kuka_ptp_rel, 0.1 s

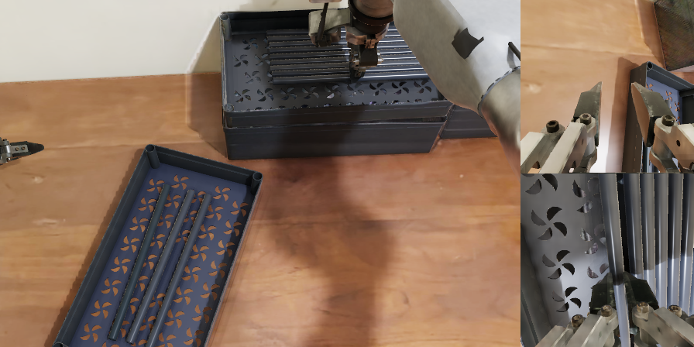R joints 39 76 -85 33 25 -15 -77, 722 -178 123, 14 0 -99, 99 4 14, 11. L joints -64 -27 119 -87 -131 27 16, 590 303 130, 52 -55 -66, -14 -81 57, 26. Camera 109 -17 880, 50 -1 -86, -2 -100 0

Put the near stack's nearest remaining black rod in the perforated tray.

R: PTP_REL {A1 1.99, A2 -1.40, A3 -0.07, A4 2.94, A5 -0.08, A6 -1.33, A7 -0.80}
R: GRIP(0.0)
L: GRIP(26.4)
